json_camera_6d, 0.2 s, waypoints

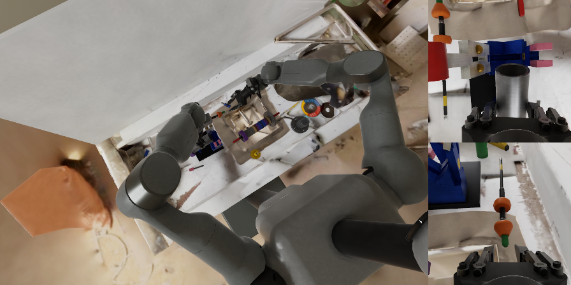R 84 -199 1062, -58 41 70, -43 -89 17, 34. L -69 6 944, 6 33 94, 42 85 -32, 48. Camera 1069, 0 -18 -98
{"right": {"position": [0.084, -0.199, 1.062], "rotation": [-0.692, 0.206, -0.692, -0.429, -0.888, 0.165], "gripper": 0.034}, "left": {"position": [-0.069, 0.006, 0.944], "rotation": [0.904, -0.418, 0.086, 0.423, 0.847, -0.321], "gripper": 0.048}}

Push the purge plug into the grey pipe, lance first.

{"right": {"position": [0.084, -0.199, 1.063], "rotation": [-0.692, 0.206, -0.692, -0.429, -0.888, 0.165], "gripper": 0.034}, "left": {"position": [-0.065, 0.009, 0.958], "rotation": [0.905, -0.417, 0.085, 0.421, 0.846, -0.327], "gripper": 0.045}}
